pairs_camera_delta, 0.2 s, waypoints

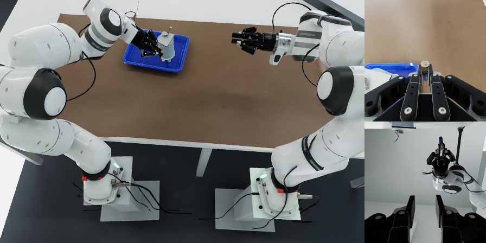R 222 -353 1032, -99 -14 6, -15 89 -44, 30. L -100 -308 1088, 68 32 66, -16 94 -30, 14. Camera 1073, 1 -44 -90

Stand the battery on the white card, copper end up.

R: position x=+0 y=+0 z=+0 | L: position x=-9 y=-78 z=+30 rotation rx=-6.7 ry=+7.7 rz=-11.6 grip=-14
